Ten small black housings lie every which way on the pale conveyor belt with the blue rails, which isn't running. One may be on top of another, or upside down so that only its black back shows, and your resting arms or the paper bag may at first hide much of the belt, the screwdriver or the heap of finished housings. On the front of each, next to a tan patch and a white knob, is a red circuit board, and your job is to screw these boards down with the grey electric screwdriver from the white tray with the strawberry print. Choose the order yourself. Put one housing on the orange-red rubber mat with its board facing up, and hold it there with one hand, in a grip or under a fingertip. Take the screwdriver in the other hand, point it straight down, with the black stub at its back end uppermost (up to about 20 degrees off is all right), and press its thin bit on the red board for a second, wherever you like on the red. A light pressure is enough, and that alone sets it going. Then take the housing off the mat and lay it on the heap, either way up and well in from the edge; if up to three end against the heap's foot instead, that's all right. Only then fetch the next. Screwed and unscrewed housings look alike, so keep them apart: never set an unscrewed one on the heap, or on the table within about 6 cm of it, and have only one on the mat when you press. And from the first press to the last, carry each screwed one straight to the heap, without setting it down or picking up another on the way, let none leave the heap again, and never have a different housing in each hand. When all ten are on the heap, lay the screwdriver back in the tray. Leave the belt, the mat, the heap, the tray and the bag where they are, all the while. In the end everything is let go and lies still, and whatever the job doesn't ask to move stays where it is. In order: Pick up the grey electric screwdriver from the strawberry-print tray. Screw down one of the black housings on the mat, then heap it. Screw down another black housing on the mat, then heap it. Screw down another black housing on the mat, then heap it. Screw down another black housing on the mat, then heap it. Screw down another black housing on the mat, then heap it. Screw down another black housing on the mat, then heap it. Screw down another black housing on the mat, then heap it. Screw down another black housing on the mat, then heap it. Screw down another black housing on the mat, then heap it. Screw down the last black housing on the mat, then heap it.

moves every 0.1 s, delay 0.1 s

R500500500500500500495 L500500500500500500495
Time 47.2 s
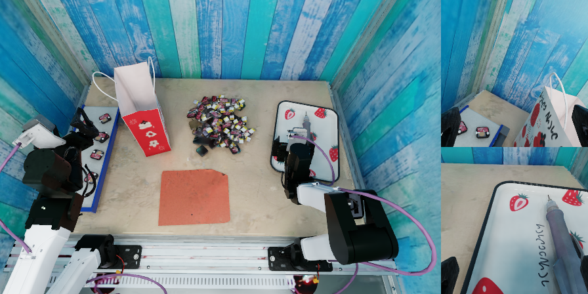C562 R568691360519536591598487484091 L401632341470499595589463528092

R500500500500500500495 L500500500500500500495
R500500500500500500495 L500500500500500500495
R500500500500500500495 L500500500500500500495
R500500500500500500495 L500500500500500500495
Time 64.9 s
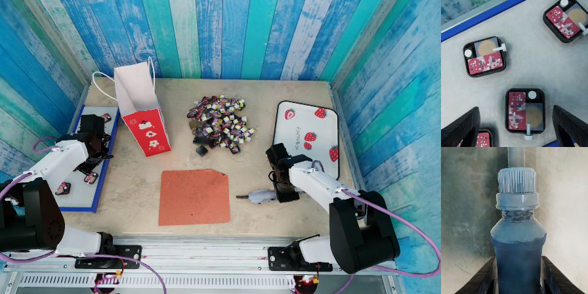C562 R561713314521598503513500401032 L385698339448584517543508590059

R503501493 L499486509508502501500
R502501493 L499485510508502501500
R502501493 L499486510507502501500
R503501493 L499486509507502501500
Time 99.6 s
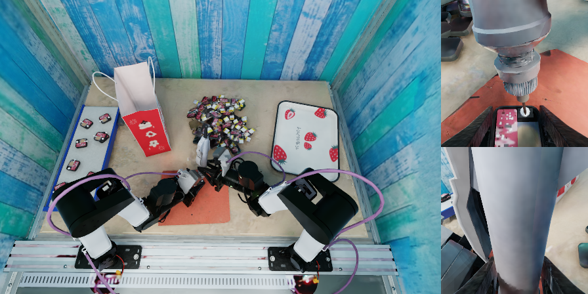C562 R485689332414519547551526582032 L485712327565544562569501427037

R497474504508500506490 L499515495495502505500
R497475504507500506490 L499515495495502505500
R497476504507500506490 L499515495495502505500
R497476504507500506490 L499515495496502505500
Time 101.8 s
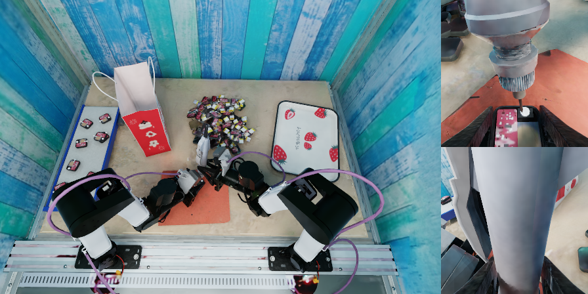C562 R485688332414517547551525583032 L485712327565544562569501427037

R498481503505500504490 L499515495495502505500
R498483503505500504490 L499515495495502505500
R498484503504500503490 L499515495495502505500
R498484503504500503490 L499514495496502504500
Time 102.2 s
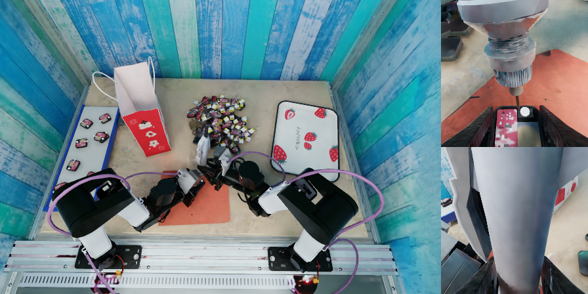C562 R485687332414516548550524583032 L485712327565544562569501427037

R498484503504500503490 L499514495496502504500
R498484503504500503490 L499515495495502505500
R498484503504500503490 L499516495495502505500
R498484503504500503490 L499516495495502505500
R498485503504500503490 L499515495495502505500
R498485503504500503490 L499516495495502505500
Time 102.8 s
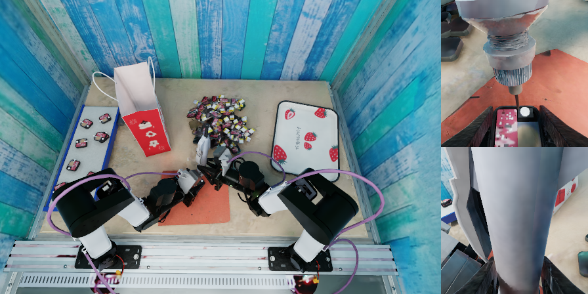C562 R485687332414515548550524583032 L485712327565544562569501427037

R498488502503500503490 L499515495495502505500
R499491502503500502490 L499515495495502505500
R499491502503500502490 L499515495495502505500
R499492502502500502490 L499515495496502505500
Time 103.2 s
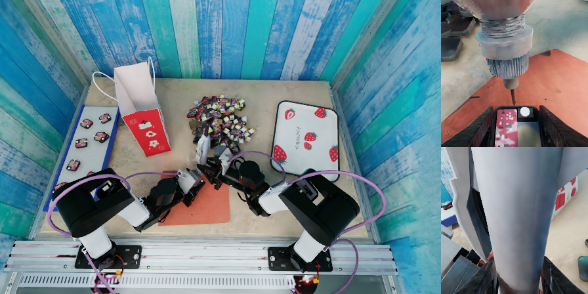C562 R485685332413514548550524583032 L485712327565544562569501427037

R499492502 L499514495496502504500
R499492502 L499515495495502505500
R499492502 L498515495495502505500
R499492502 L499516495495502505500
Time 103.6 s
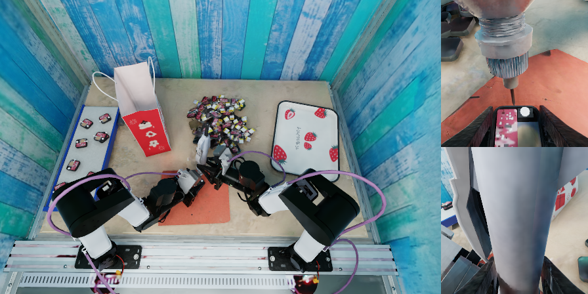C562 R485685332413514548550524583032 L485712327565544562569501427037

R497494502502500503490 L499515495495502505500
R496497503502500505490 L499515495495502505500
R496504502501500504490 L499515495495502505500
R496514502 L499515495496502505500
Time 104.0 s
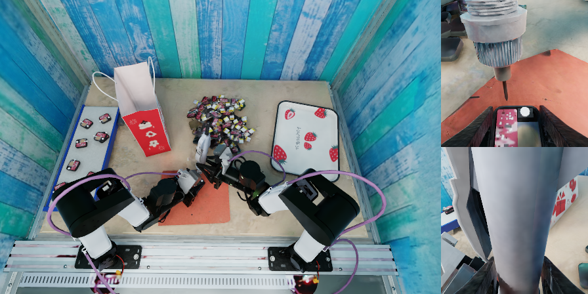C562 R485682333413509548549523584032 L485712327565544562569501427037

R498528499495500497490 L499514495496502504500
R500532497493500495490 L499515495495502505500
R502531495492500494490 L498516495495502505500
R503532495492500493490 L499516495495502505500
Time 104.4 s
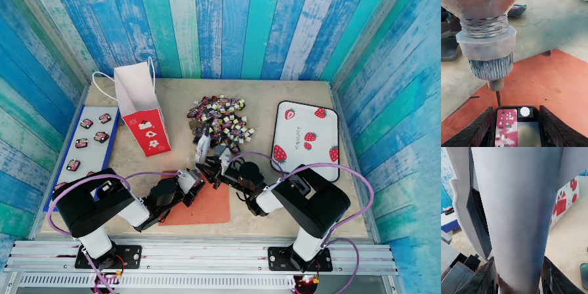C562 R484685333413509548549524584032 L485712327565544562569501427037

R504534494491500493490 L499515495495502505500
R504537493490500492490 L499515495495502505500
R505539493489500491490 L499515495495502505500
R505540492489500491490 L499515495495502505500
R506542491488500490490 L499515495496502505500
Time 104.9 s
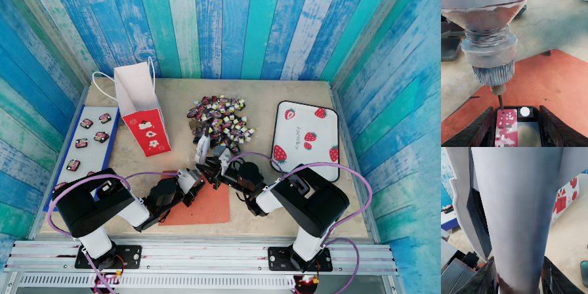C562 R484686333413510548549524584032 L485712327565544562569501427037

R506542491488500490490 L499514495496502504500
R506541491489500491490 L499515495496502504500
R506539492489500491490 L498516495495502505500
R506537492490500492490 L499515495495502505500
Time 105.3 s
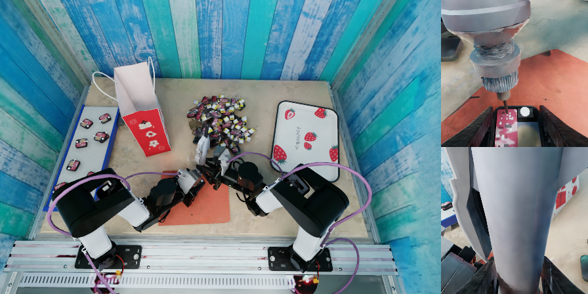C562 R484688333413513548550525583032 L485712327565544562569501427037

R506535492490500492490 L499516495495502505500
R506534492491500492490 L499515495495502505500
R506534492491500492490 L499515495495502505500
R506534492491500493490 L499515495495502505500
R505534492491500493490 L499515495495502505500
R506534492491500493490 L499514495496502504500
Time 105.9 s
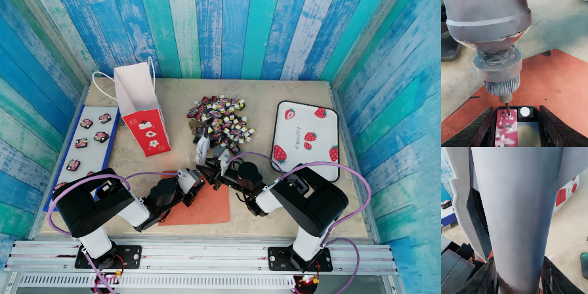C562 R484688333413514548550525583032 L485712327565544562569501427037

R506533492491500493490 L499514495496502504500
R506532492491500493490 L499515495495502505500
R506532492491500493490 L499516495495502505500
R506532492492500493490 L499516495495502505500
R506532492492500493490 L499515495495502505500
R506532492492500493490 L499515495495502505500
R506532492492500493490 L499515495495502505500
R506532492492500493490 L499515495495502505500
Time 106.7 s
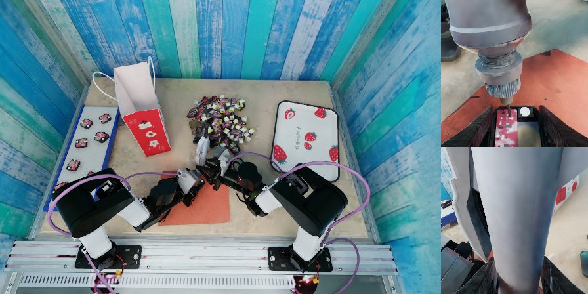C562 R484689333413514548550526583032 L485712327565544562569501427037

R505529492492500493490 L499515495496502505500
R505529493492500493490 L499514495496502504500
R504529493491500493490 L499515495495502505500
R504528493491500493490 L498515495495502505500
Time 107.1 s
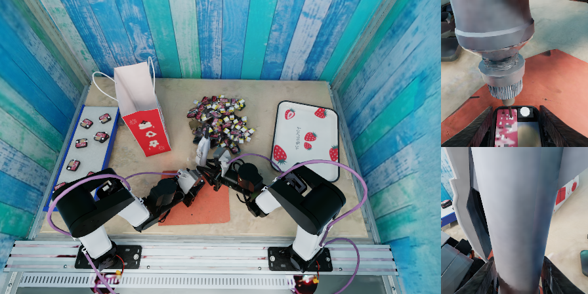C562 R484689333413513548550526583032 L485712327565544562569501427037

R504529493491500492490 L498516495495502505500
R504529493491499492490 L499515495495502505500
R504529493492499492490 L499515495495502505500
R504529493491499492490 L499515495495502505500
R502513495496499496490 L499514495496502505500
R500498497500498500490 L499514495496502504500
R498486498504498503490 L499514495496502504500
R497472500508498507490 L498515495495502505500
R496457503512498510490 L499515495495502505500
R495445505516498513490 L499516495495502505500
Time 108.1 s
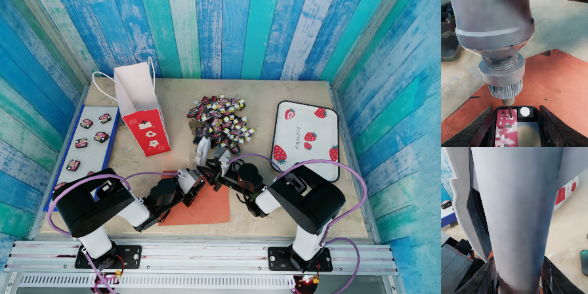C562 R484689333413513548550526583032 L485712327565544562569501427037

R498432507518499515490 L499515495495502505500
R500420509520499517490 L499515495495502505500
R500427507519499515490 L499515495495502505500
R501432506518499514490 L499515495495502505500
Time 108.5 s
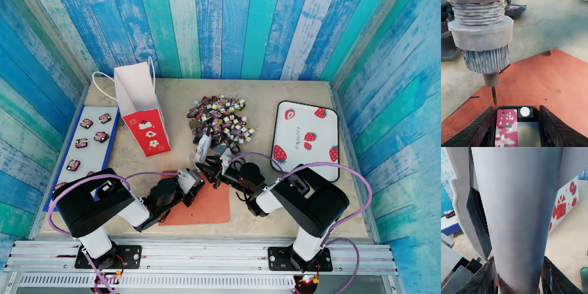C562 R484681333413504549548523584032 L485712327565544562569501427037

R510448502512499508490 L498514491490504509500
R519457499507499504490 L497513487484505514500
R525461491504498501490 L496499491485503514500
R526472483501497498490 L495486495487501512500
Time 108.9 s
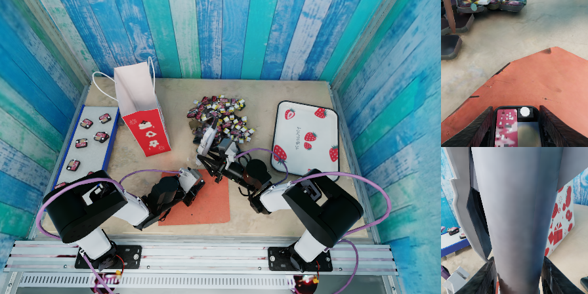C562 R487670335414495550549519585032 L485712326563550559568501427037

R522486479499495496490 L496476500491500507500
R520496476497494494490 L501467515496496502500
R521501475496494493490 L505461528499492499500
R522500474496494493490 L508459535501490498500
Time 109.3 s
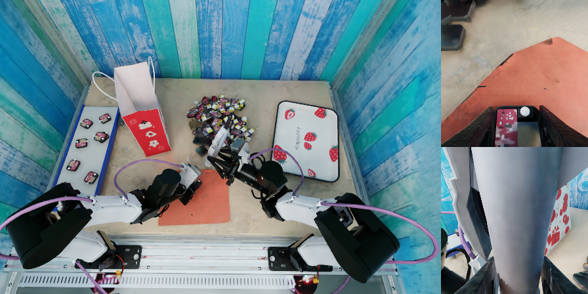C562 R495665329413497549548520586032 L483708326556562554569501428037

R520495477499495495490 L509456541503488496500
R518493480501496496490 L509456545505486496500
R516494481501496496490 L509458548505485496500
R512493485502497497490 L509463550505484496500
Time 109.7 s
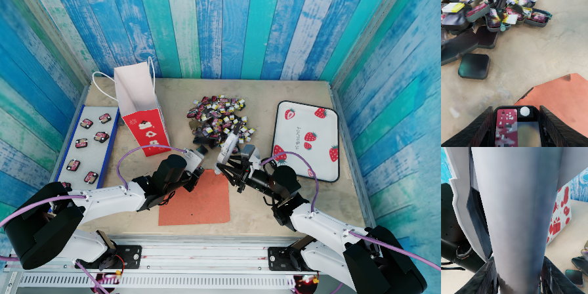C562 R501663324412501547547520586032 L484701335551563559575501434037

R508492490503497498490 L508468550504484497500
R505492493504498499490 L507471548503485498500
R505494494503498499490 L507470550503485498500
R505493494503498499490 L507470552504485497500
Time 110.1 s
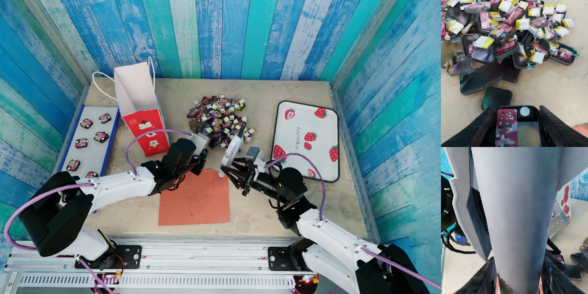C562 R504662321412502547546520586032 L488694349540562567585503447037

R504491494504498499490 L506473549504486497500
R504492494504498499490 L506477549504486498500
R504493494504498499490 L507478550503486498500
R504492494504498499490 L507478549503487498500
